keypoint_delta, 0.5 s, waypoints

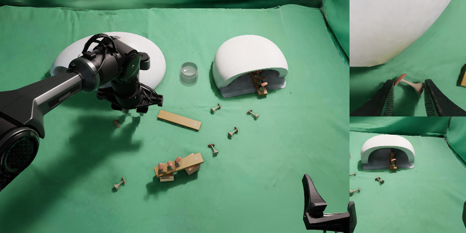R 281 530 180, -5 29 96, 100 -5 6, 100. L -99 650 400, 2 99 16, 99 1 -13, 29. Camera 681, 0 86 50, 100 0 0

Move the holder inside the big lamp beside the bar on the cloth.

R500500500 L504497485498501470519501504
